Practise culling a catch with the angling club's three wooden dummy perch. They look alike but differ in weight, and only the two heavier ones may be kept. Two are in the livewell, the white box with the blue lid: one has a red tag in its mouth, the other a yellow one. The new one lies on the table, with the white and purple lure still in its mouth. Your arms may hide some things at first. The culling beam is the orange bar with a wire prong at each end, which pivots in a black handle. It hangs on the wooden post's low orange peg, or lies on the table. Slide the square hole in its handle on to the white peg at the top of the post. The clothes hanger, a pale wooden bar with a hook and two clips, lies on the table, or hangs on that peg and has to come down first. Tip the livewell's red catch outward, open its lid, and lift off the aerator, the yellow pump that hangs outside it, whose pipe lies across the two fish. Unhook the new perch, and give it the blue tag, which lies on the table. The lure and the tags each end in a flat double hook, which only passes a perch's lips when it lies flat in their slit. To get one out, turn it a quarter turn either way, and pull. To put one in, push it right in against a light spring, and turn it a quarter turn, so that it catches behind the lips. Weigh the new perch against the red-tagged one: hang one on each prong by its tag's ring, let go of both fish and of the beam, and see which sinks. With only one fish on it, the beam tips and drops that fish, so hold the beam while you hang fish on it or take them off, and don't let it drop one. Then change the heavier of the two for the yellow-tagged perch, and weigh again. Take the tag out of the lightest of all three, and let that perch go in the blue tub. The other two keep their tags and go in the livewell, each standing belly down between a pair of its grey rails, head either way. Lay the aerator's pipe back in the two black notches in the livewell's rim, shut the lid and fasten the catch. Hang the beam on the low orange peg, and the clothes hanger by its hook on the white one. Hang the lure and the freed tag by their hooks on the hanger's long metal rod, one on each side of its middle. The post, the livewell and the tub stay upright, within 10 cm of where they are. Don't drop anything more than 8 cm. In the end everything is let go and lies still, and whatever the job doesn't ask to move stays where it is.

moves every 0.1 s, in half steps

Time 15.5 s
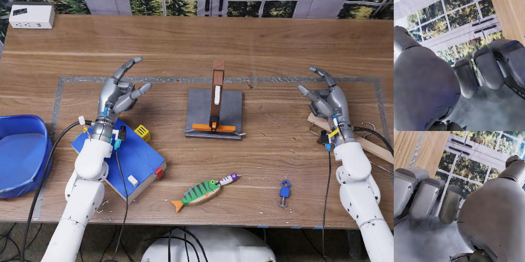C566 R577763403412502548457454423095e606738259 L467746398593485533473535590095e422739259

R495496488506494487500
R492494477512490472500
R491494473515488467492
R487496472515486467492
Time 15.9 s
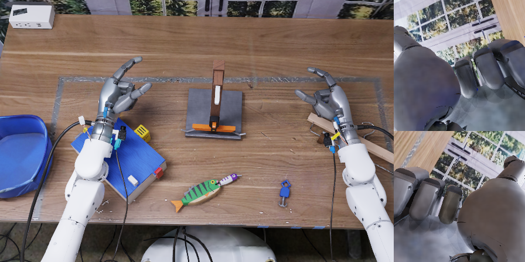C566 R575761399411514543455469416089e609736258 L467746398593485533473535590095e422739259

R489498472513486466493
R491498471513488466500
R489494470513488466495
R488494470515488467500
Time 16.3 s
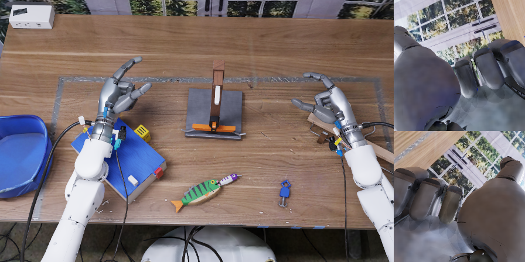C566 R573760393413532537458488410080e614732257 L467746398593485533473535590095e422739259

R487492472515486467495
R487496472513486466500
R489492472515488467494
R488492470515488467500
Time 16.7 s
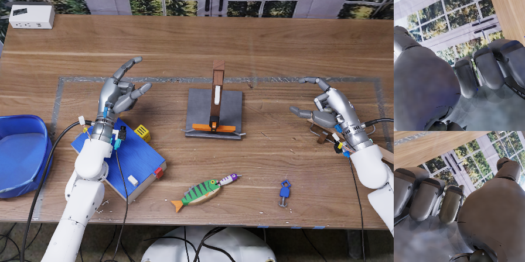C566 R570759388419548534465508406072e619728255 L467746398593485533473535590095e422739259

R488492470515486467495
R489490472515486467500
R489490472515488467495
R487490472515488467500
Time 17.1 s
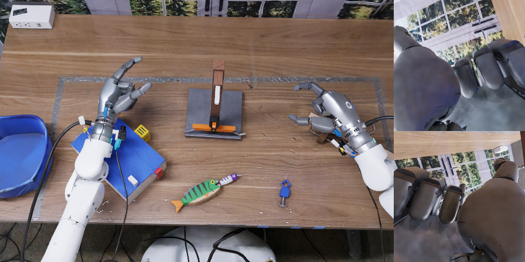C566 R568757382430563533478525406064e624723253 L467746398593485533473535590095e422739259

R487490472515486467494
R489490472515486467500
R489490472515488467495
R489490472515488467500
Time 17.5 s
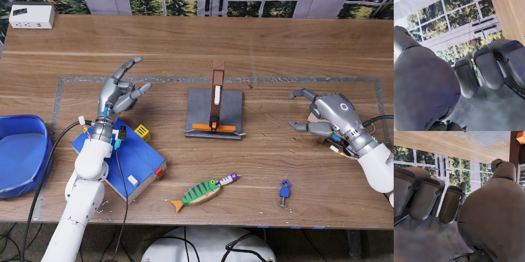C566 R566756376443575534494538408056e629716251 L467746398593485533473535590095e422739259

R488490470515486467495 L502504486505508512491
R488490470515486467500 L502508471510518524491
R485490471515486467500 L499512466512520530487
R485490471515486467500 L498512468512520530492
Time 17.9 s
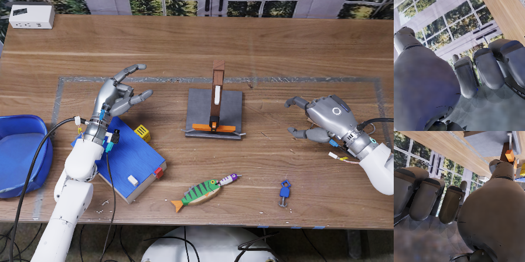C566 R563754371459583538513547413051e633709249 L468747393598499522480525595079e418736260

R485492473515488467500 L503512468513522528488
R483492472515488467500e507484481 L501512467513520528491
R479494469515486467500e503496480 L501512467512520530487
R480492474517486467500 L501512467512520530492
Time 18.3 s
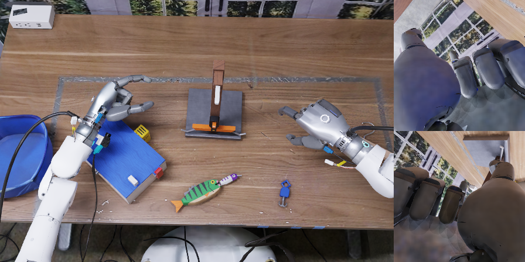C566 R560753365476586545533551420051e635705246 L469749386598518507490512599061e414732261

R480492476517486467500 L501510467513520528488
R478494475517486469500e500502485 L501512467513522528492
R475498477517486469500e496518484 L501512467513522528488
R473496478519486470500 L498510468513520528491
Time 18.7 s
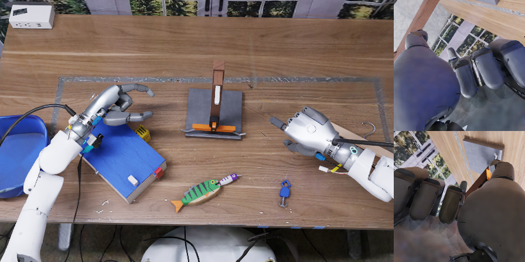C566 R556753361491584554552550430051e636704244 L469751379593537495504502600043e410728264

R470494481519486470500 L501510467512520530488
R468500481519484470500e496512499 L501510467512520530492
R464502482519484470500e491524502 L503506466515522529488
R462500486520484472500 L505506466515522529491
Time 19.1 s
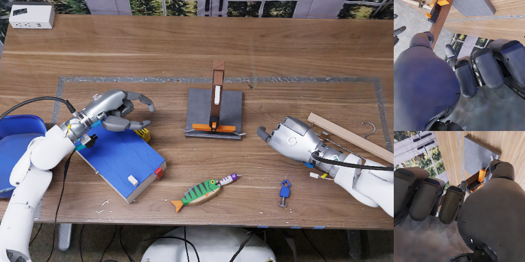C566 R550754357503577564569545443051e635706244 L469754372581557487519495598024e406724266

R458500488520484472500 L503508466513522528488
R455506490521484470500 L503508466513522528492
R448508492522482473500e486530521 L505508466513522528491
R446510493522482473500e481538524 L506506464513522528495
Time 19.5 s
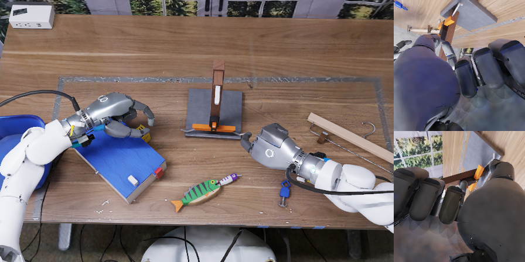C566 R542756356510565575583536458051e633709248 L470756365566573481535492593006e403719267

R441512494521482475496 L506506464515522529493
R438510498521480475500 L506506464515522529500
R437514497521480475500 L506504464513522528500
R438514500521480475500 L503504466513522528500
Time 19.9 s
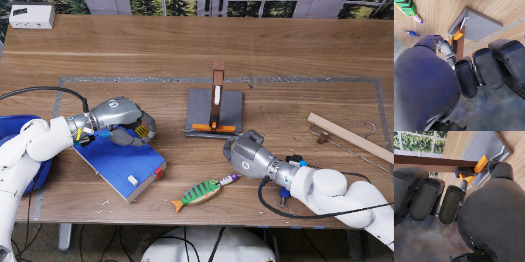C566 R531759355510551586594524474047e629716254 L470758357546587480550493586000e400715267

R437516497521480475500 L506504464515522529500
R438514498521482475500 L506506464515522529500
R437514497521482477500 L506504464515522529500
R443512497520482479500 L504506470512520526500
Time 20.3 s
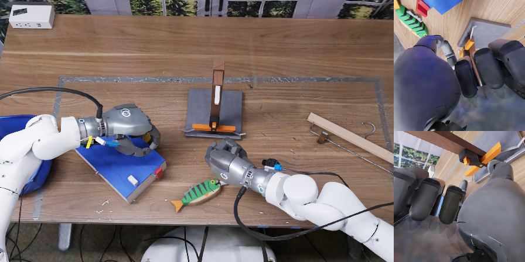C566 R519763355507535593599509489047e622722260 L471760350524596484564497577000e398711266

R459508497512486485500 L503502480508514517500
R475508508506492491500 L503514488506508510500
R485506523505496495500 L501524490504504507500
R493510525504498495500 L503524490503504505500
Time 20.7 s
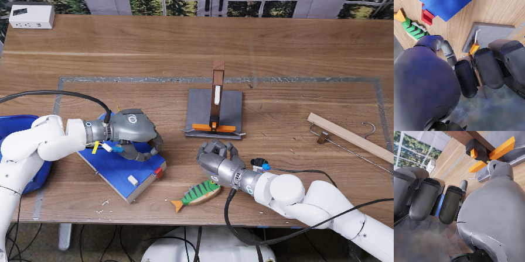C566 R515765357504530595600504495047e619725264 L471763348516598487568499573000e397711266

R495508519503498497500 L504520493
R494506515503498497500 L504516495501502502500
R494506515503498497500 L502518494501502504500
R494506515 L502516494
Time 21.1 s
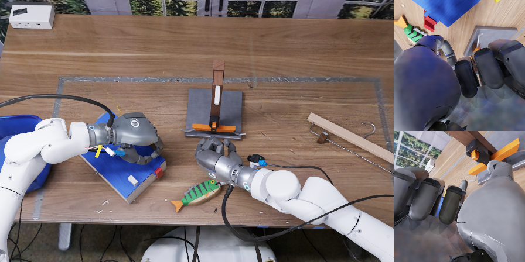C566 R513766360503528596600502496047e617725267 L471766347513598488569500572000e398712266

R496506515503498497500 L504514495499504502500
R497504512 L504514495
R498502508 L501508498
hold
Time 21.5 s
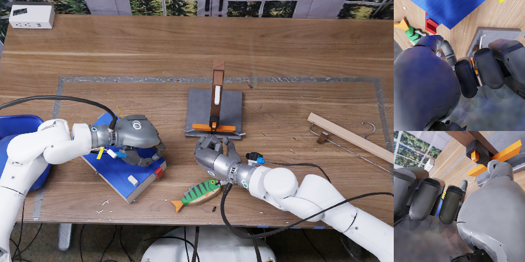C566 R513767362503527596600500497047e616726268 L472768346512598487570500571000e398713266

hold
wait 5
L501526496502498501500
L501552490
R501506521 L509552484
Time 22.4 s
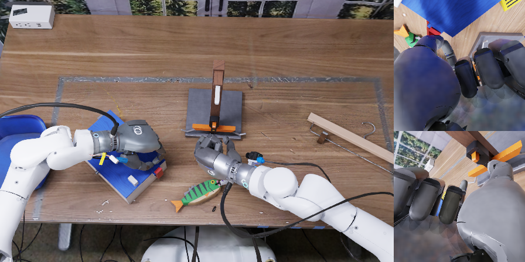C566 R513767363503527596600500497047e616726268 L472774345512599488570500572000e399714264

R503512542502498499500 L512536487
R505512549 L521520483
R504512545 L528512474
R500510537 L533512472
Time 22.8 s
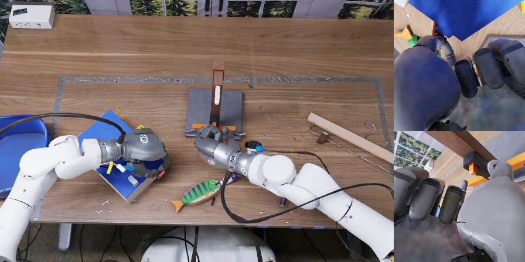C566 R513769371502526597600500498047e613726272 L475779342512599488569500572000e399717262

R504508530 L528514474
R502504517 L519510482
R502502509 L513492489
L507478496
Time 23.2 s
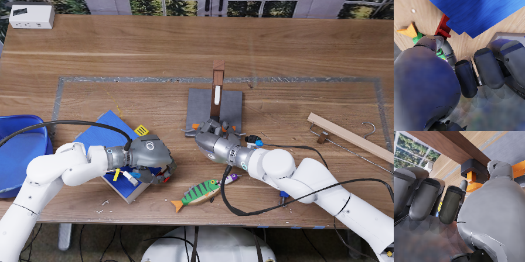C566 R513770374502526597600500498047e612726274 L479780338512598488570500572000e399718259

R501502502 L502476499
L499480502
L502482501
R499500502 L502482501
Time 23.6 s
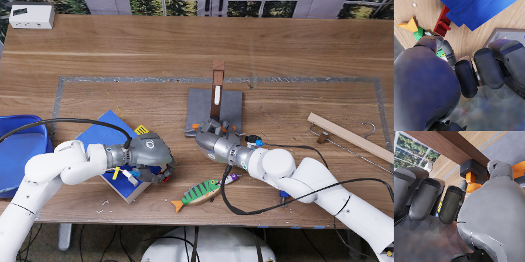C566 R513770375502526597600500498047e612726274 L479777338512598488570500572000e398717259

L502482501
L500486500
R500500500500500500460 L500492500
R500500500500500500460
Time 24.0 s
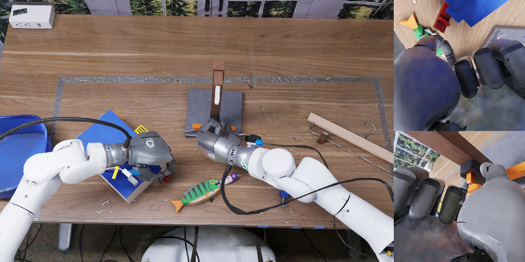C566 R513770375502526597600500498024e612726274 L479775338512599488570500572000e398716259

R500500500500500500479
R500500500500500500479
R500500500500500500479
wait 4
L472496496501494502519
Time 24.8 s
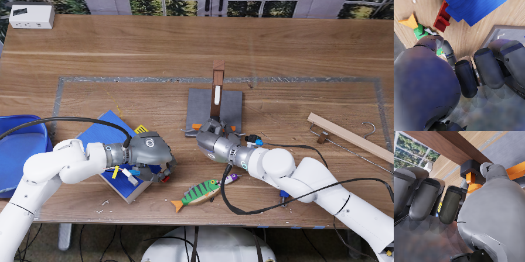C566 R513770375502526597600500498024e612726274 L478775338512599488569500572002e397715258

L442490492505490505519
L440490492505492505514
L444490491505494505516
L446492492503492503514
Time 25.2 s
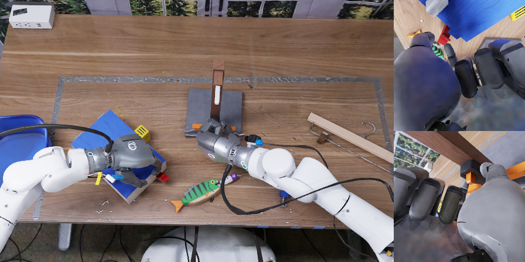C566 R513770375502526597600500498024e612726274 L467773336509599492565500576026e392708252

L448492494503492505507
L466496495503496503500e497500474
L478506496504498501500e506522479
L480518497502496501500
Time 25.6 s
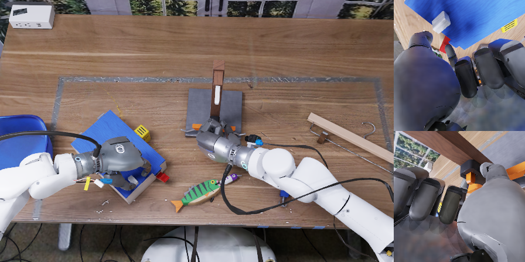C566 R513770375502526597600500498024e612726274 L460773335507600494563500578029e391707247

L479518501
L487512501
L494512500e508522494
L498514499e512526493
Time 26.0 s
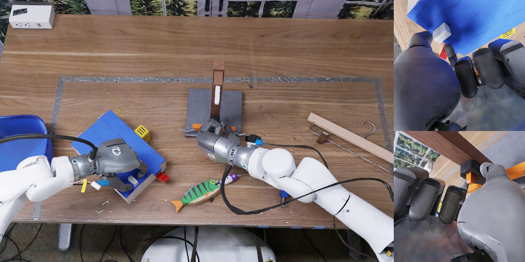C566 R513770375502526597600500498024e612726274 L458776335507600494562500578029e391709246

L500516500
L499516504
L499512502
L500510500
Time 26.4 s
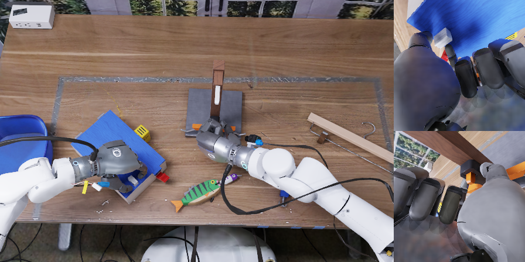C566 R513770375502526597600500498024e612726274 L458778335507600494562500579030e392711245

L500508500
L502506501500498500495
L502502501500500500495
L502500499500500500489
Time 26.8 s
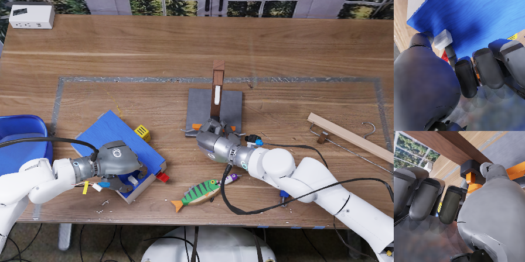C566 R513770375502526597600500498024e612726274 L458779335507600494561500579024e393711245

L500500500500500500489
L500502500500500500490
L500502500500500500492
L500502500500500500494
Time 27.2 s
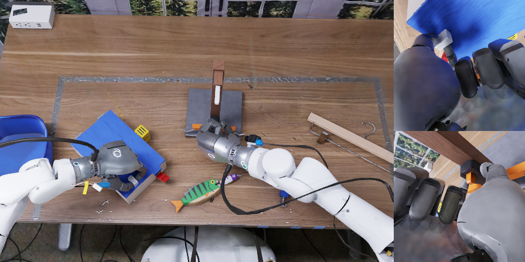C566 R513770375502526597600500498024e612726274 L458779335507600494561500579014e393711245

L500500500500500500495
L500500500500500500495
L500502500500500500505
hold
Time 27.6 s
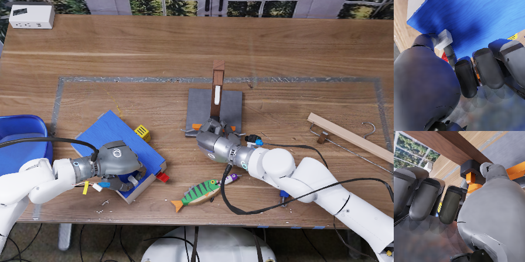C566 R513770375502526597600500498024e612726274 L458779335507600494561500579014e393711245

hold
hold
L499486502
L499470502
L494444507502498501500
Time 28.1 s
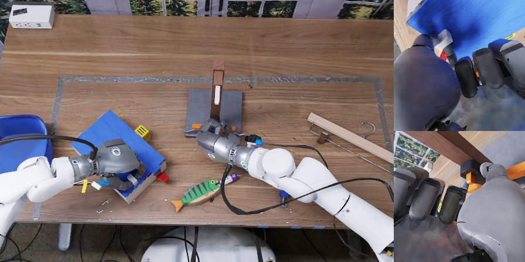C566 R513770375502526597600500498024e612726274 L457775335507600494561501579013e392710245

L489430511503496503500
L491444510
R498500485 L486446515e498498499
R498500468 L483438518502496501500e501502502
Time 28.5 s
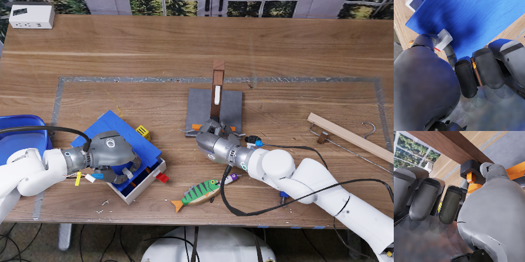C566 R513770373502525597600500498024e612726273 L455764337506600494559501580013e390705245

R497500460 L481430526504496501500
R497498460 L475430531504496501500
R497494460 L470428535504496501500
R497492460 L469432537506494502500e502500517
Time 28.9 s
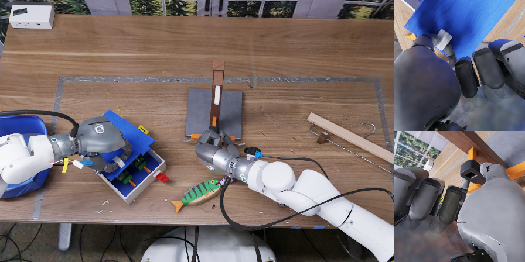C566 R512769366502525597600500498024e615726270 L451752341505600495558501582013e389701247

R498452460 L458428547505494504500e505504528
R498414462 L449420557504494501500
R494384467 L436420567505492504500
R496382470 L433430569505492504500
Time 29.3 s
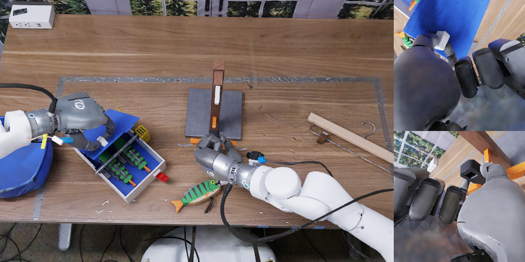C566 R512755357502527596600499498024e617724270 L441738351503600497555501583013e389699255

R497398474 L439448562503492503500e511500557
R497410481e503478526 L445460558502494501500e516510556
R497420482e500478529 L450470553502494501500
R498420483 L448476554502494501500
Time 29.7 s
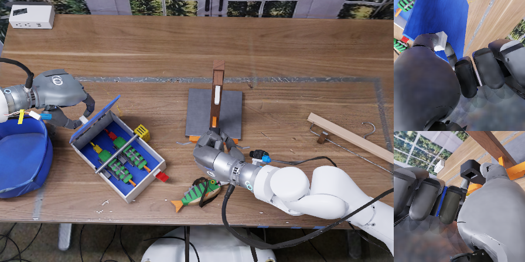C566 R511739352502527596600499498024e617720275 L431730361502600499553500585014e392698265

R499420481 L448482552502494501500
R497420481 L448484552
R498420483 L451490549499496502500
R498424483 L457496544499494502500
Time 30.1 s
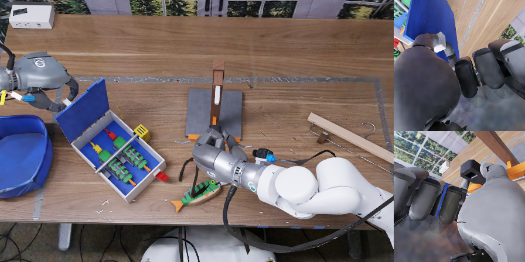C566 R511725348502527596600500498024e615716282 L421727371501600500551500586014e395696276

R497434487e506452539 L463498536
R497448489e512450532 L472500528
R502464507 L480502519
R502476517 L486504515e499480510
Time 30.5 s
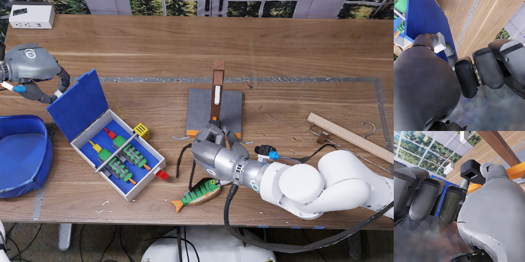C566 R511716347502526597600500498024e616710287 L416727375501600500550500587013e398692283

R504484522 L489504509499498502500e495482503
R502488517 L490504506
R502490515 L490504506
R501490513e508476508 L490504506
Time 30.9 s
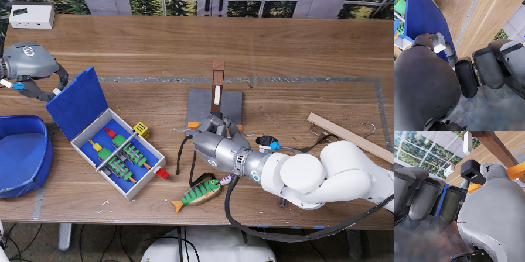C566 R511713350502526597600500498024e616707289 L415727377500600500549500587013e398690285

R501490511e508474508 L490504506
R503490513 L493504504
R501494511 L493504504
R501496504 L495504503
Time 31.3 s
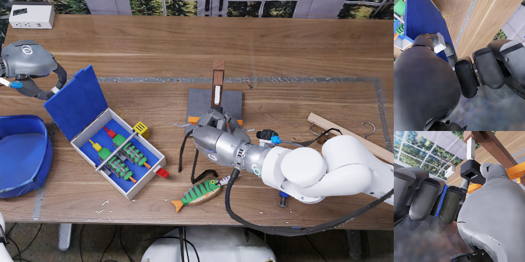C566 R511712352502526597600500498024e617704290 L414727378500600500549500587013e399689286

L496504501e495498495
L498504499e494498492
L498504499
L498504499
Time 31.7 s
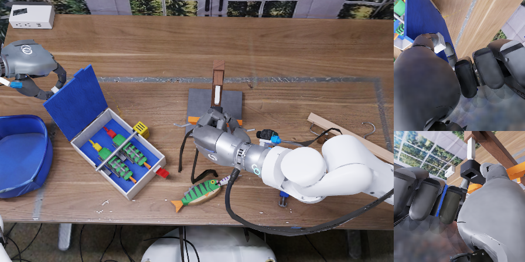C566 R511712352502526597600500498024e617704290 L414727378500600500549500587013e398688286

L498504499
L498504499
L498504499
L498504499
L498504499
L498504499
L498504499
L498504499
L498504499500498500521
L498504499500498500521
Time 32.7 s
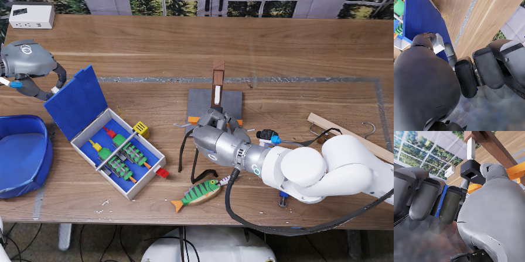C566 R511712352502526597600500498024e617704290 L414728378500600500548500588023e398688286

L499504498499500502512
L502496501
L502494501
L502494501
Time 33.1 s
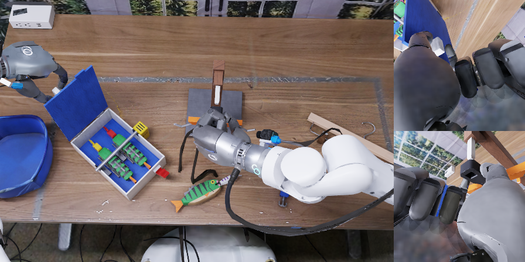C566 R511712352502526597600500498024e617704290 L414728378500600499548501588029e398689285

L502494501
L502494501
L502494501
L500468500505494497500
L500440500507488496500
L502432499516478496500
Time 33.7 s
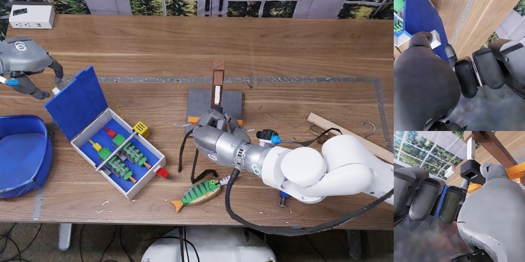C566 R511712352502526597600500498024e617704290 L413721378502600503541497591029e394688278

L507442498520472495500
L523466485521472493506
L545480479521474491506
Re506488500 L567504468519480491512e487532387
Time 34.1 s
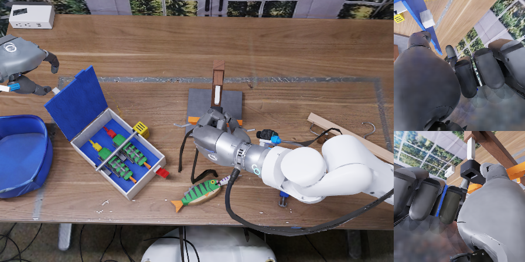C566 R511712352502526597600500498024e617704290 L417714377506598518520481596036e387688255

Re508488500 L580514464521484491510e508600411
L572510464522486487505e517616424
L563502467520484489500
L567508475518480488500
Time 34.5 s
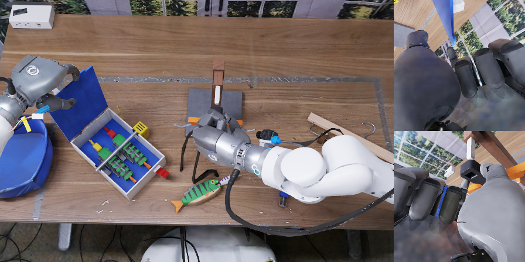C566 R511712352502526597600499498024e617703290 L429718372509594532505468595042e390705241

L569518473513484489500
L564530480506480491505
L558542491502474492505
L557544489498482491500
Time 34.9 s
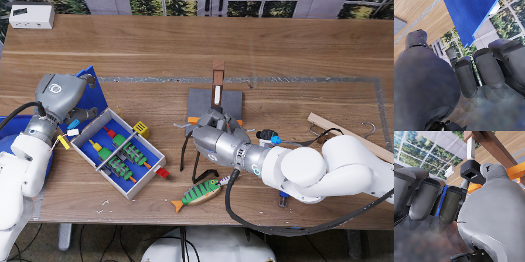C566 R511712352502526597600500498024e618703290 L439725370508592537487464592046e395715235

L550550493492480492500
L538560504488472492500
L539548502491484494500
R502502509499500498490 L538548504489484495500
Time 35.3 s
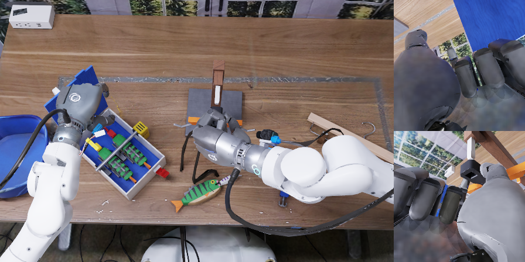C566 R511712353502526597600499498024e617703291 L444735370506594532470471591046e397720240

R502502515499500496490 L526558511485474494500
R500502515 L534546505489484495500
R499500512 L536550506487484494500
R500502515e500486506 L528558512485474494500
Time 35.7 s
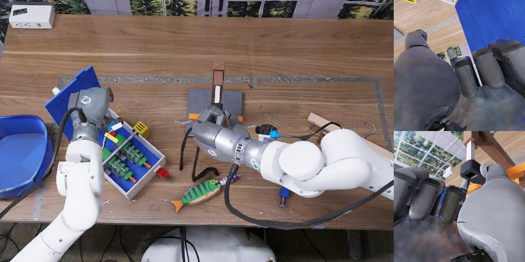C566 R511712355502526597600498498024e617702292 L448744372504597525454480586046e402724250

R501500513e503486505 L531550508487482494500
R504500516 L533554507487484494500
R501500519 L525560513485474496500
R504502516 L526550509486482496500
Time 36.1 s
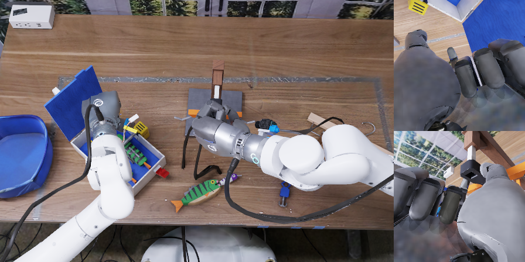C566 R511711358502526597600498498024e617700292 L452755374505599516440490579046e412730262

R505504520 L528552510486482496500e565534536
R503504519 L519556514487476494500e580542532
R503504518 L523554508487482494500
R503504513 L511544507492488498500
